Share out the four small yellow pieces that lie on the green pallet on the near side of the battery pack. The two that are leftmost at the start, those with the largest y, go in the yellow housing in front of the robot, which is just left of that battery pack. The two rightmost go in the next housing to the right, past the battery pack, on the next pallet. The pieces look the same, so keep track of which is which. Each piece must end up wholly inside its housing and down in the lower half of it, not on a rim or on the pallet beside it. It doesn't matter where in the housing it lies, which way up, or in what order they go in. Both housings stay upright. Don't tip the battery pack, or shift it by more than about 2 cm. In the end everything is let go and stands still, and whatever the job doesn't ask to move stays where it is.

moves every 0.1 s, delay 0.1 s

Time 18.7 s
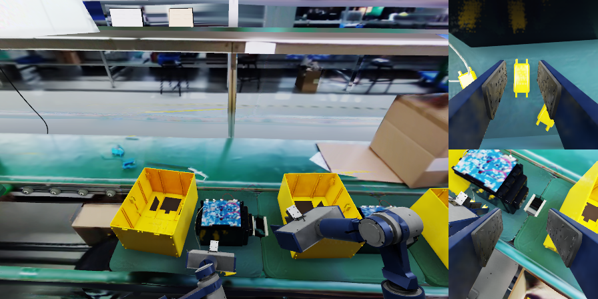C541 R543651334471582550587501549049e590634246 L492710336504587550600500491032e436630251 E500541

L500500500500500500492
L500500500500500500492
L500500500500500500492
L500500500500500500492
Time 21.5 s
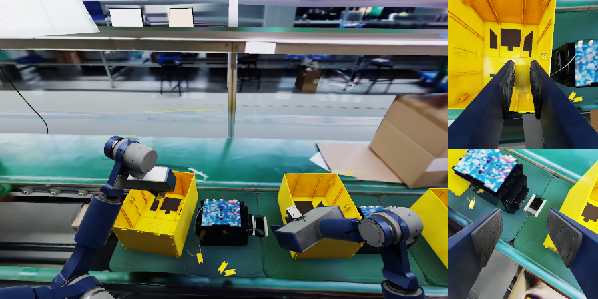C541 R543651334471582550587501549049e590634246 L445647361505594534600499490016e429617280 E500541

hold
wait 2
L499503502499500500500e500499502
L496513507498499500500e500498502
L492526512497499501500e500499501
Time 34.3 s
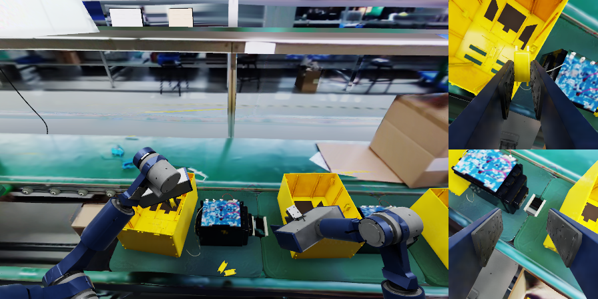C541 R543651334471582550587501549049e590634246 L455652356499595531593489536017e423617283 E500541

L497497503
hold
hold
L500503503e500500500
L498510509500498499500e499499501
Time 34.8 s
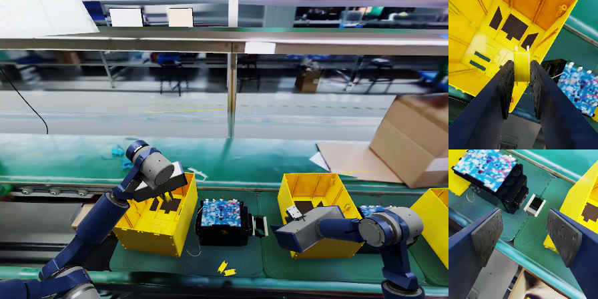C541 R543651334471582550587501549049e590634246 L453650359499595532592489537017e422616285 E500541

L495518517500496498500e499499502
L491527524499494498500e500498502
L488535527499493498500e500497503
L484542527499492498500e498497503
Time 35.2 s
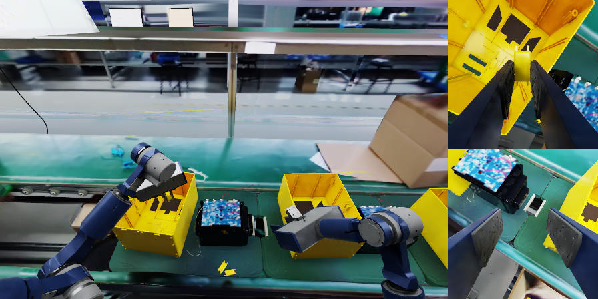C541 R543651334471582550587501549049e590634246 L449662368499595531589487544017e421615286 E500541

L482547526499492497500e498497503
L480551522499492496500e499497503
L481552516499492496500e499498502
L482552509499492496500e499498502
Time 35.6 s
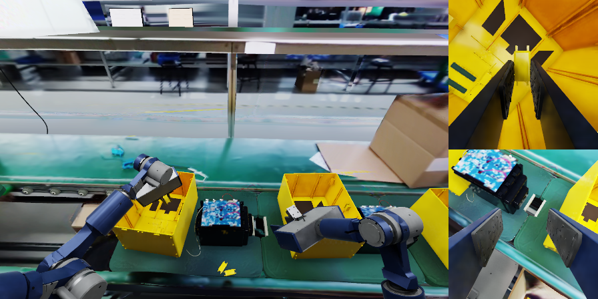C541 R543651334471582550587501549049e590634246 L442682377500596529583484554016e421614287 E500541

L484549503499493495500e499498502
L487543498499494495500e499498502
L490536496499495496500e499498502
L493527496499496498500e500498502
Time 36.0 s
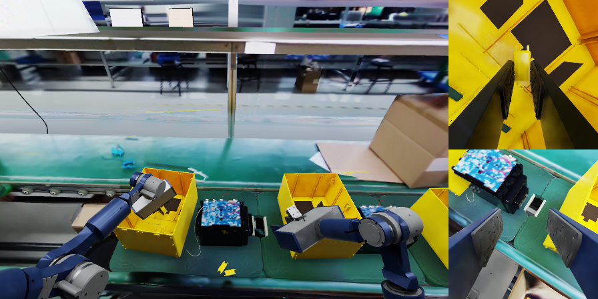C541 R543651334471582550587501549049e590634246 L436702378504596528575479562016e421613287 E500541

L497514497e500498501
L499505499e500500500
hold
hold
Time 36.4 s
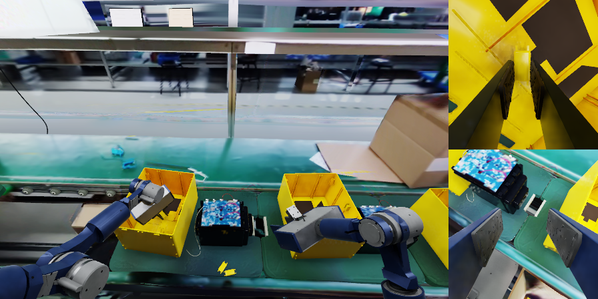C541 R543651334471582550587501549049e590634246 L434707377504596527574479564016e420612288 E500541

hold
hold
L500499500500499499521
L500499500500499499521
L500489500500500500507
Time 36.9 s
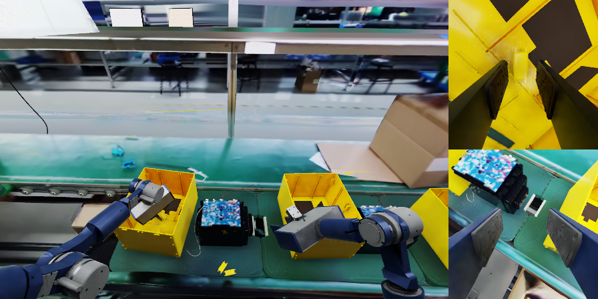C541 R543651334471582550587501549049e590634246 L434707377505596527573478565034e420613288 E500541

L500479500
L500466499
L500454499
L500450500
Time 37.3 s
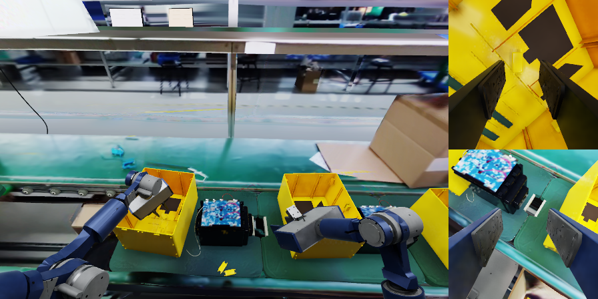C541 R543651334471582550587501549049e590634246 L434695377504596527573478565037e421614286 E500541

L500451500
L500451500
L499450500
L499454500
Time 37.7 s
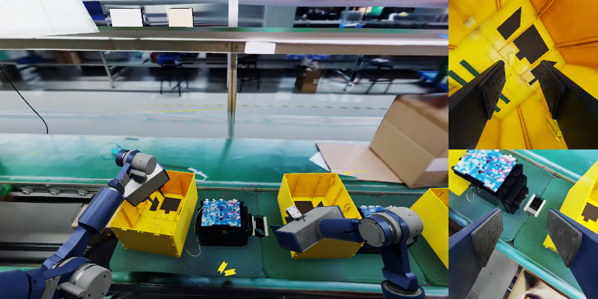C541 R543651334471582550587501549049e590634246 L434671377504596527573478565037e423613287 E500541

L500458500
L500477500
L500495501
hold
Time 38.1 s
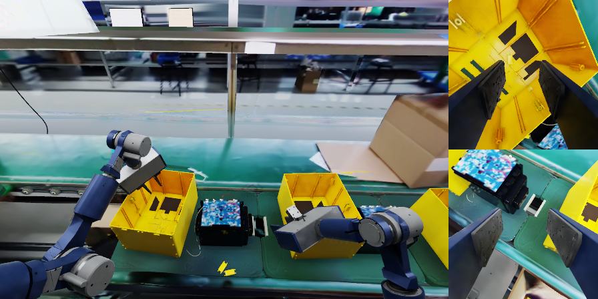C541 R543651334471582550587501549049e590634246 L434660377504596528573478565037e424610289 E500541

hold
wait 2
R497501501500499500500e500500501
R487504503500497501500e500499504
R474507506500495503500e500498508
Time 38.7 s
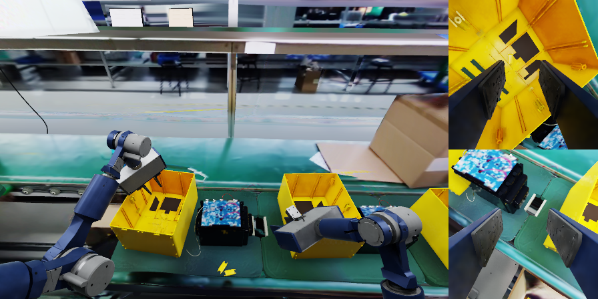C541 R542651334471582550587501550049e590634247 L434661377504596527573478565037e424610289 E500541

R462511508499492503500e500497512
R453515507499491503500e500496516
R447519504499490504500e501495517
R444524500499489503500e501494519
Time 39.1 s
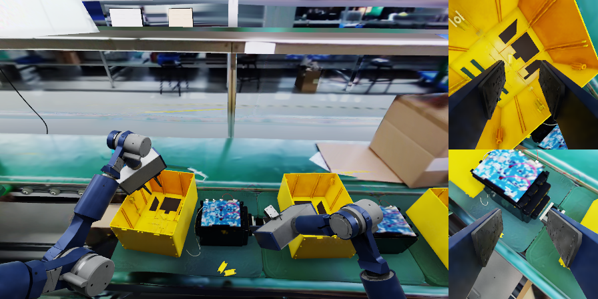C541 R525657337461581545580505560049e590633253 L434661377504596527573478565037e424610289 E500541

R445530496499489502500e500493521
R448536492498489500500e501492522
R455541488498489499500e500491523
R465543487499490498500e502490522
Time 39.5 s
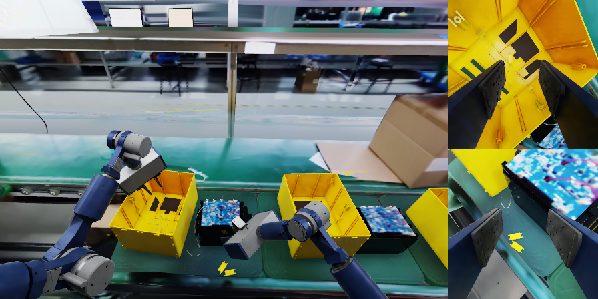C541 R501672334453581535569508572049e590630261 L434661377504596527573478565037e424610289 E500541

R477547486499492496500e502490521
R488547489500493495500e501490520
R498545493500495494500e502490518
R504539496501496494500e501491516
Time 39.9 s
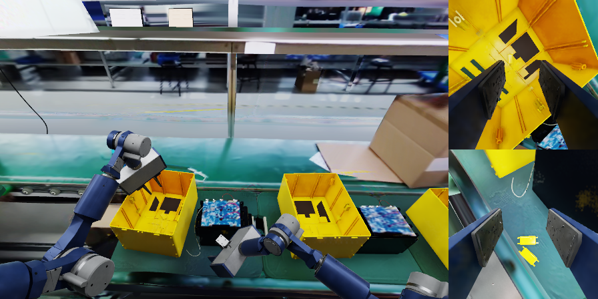C541 R493694328455585528560505580049e591625270 L434661377504596527573478565037e424610289 E500541

R507532498502497495500e502492512
R508524500501498497500e501494509
R505513501e501497505
R502504501e500499502
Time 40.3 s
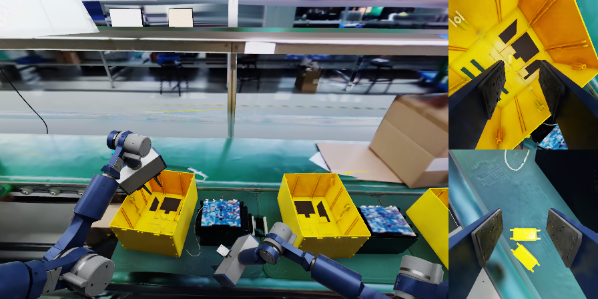C541 R495704328458586528557501582049e592622275 L434661377504596527573478565037e424610289 E500541

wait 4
R501501500500500499500
R503502499
R503502499
R503503499501501499500
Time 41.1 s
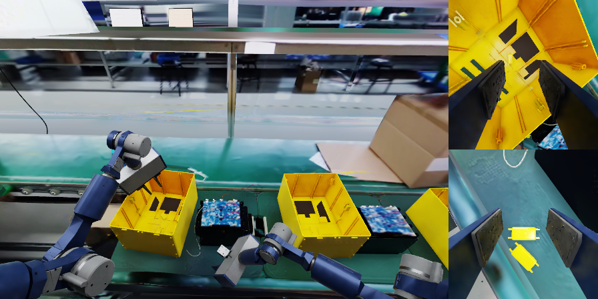C541 R496705328459587528557500582049e592622275 L434661377504596527573478565037e424610289 E500541

R504503499
R503503499
R502503500
R501504500
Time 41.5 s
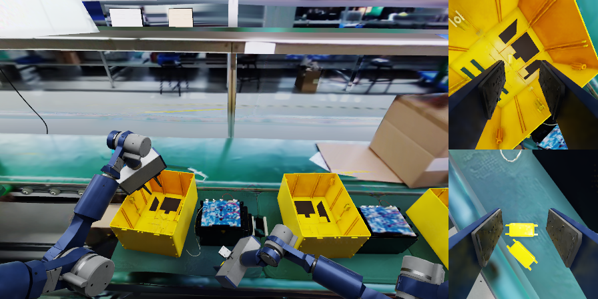C541 R497706328459586529558499582049e592623274 L434661377504596527573478565037e424610289 E500541

R500504500
R500505499
R500505499
R500504500
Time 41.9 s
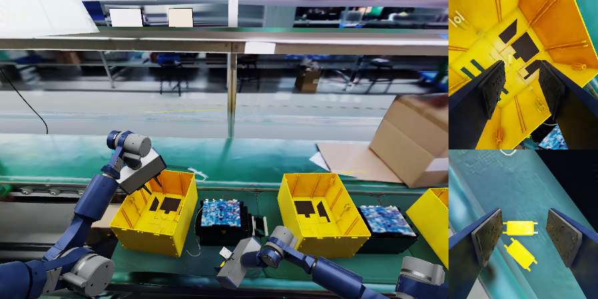C541 R498708328460587529558499582049e592623274 L434661377504596527573478565037e424610289 E500541

R500503500
R500502500
R501503500
R501503500
